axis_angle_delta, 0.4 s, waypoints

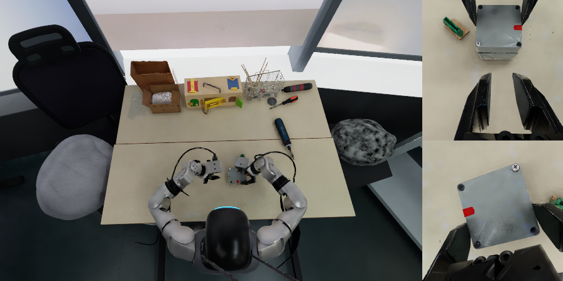R 291 -92 57, -4 50 -86, 100 5 -2, 75. L 282 16 96, 4 -68 -73, -100 -7 1, 24. Camera 26 42 1040, 41 0 -91, 0 -100 -1

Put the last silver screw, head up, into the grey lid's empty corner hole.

right rotation: -0.32 -0.26 0.91 0.1; gripper: 6.8
left position: 0.0 0.2 0.2; rotation: 1.00 0.02 0.01 1.2; gripper: 2.5
